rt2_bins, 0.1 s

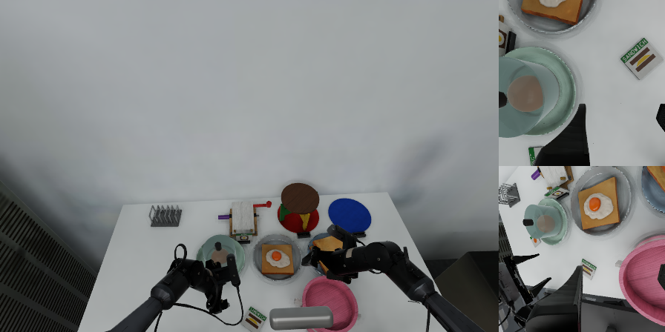R 219 -135 210, 25 49 -84, -22 -81 -54, 85. L 202 144 124, 12 -29 -95, -98 -19 -7, 79. Camera -101 59 959, 70 -2 -71, -5 -100 -2

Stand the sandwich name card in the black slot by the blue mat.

0 126 135 124 128 136 128 41 130 132 129 128 129 137 51
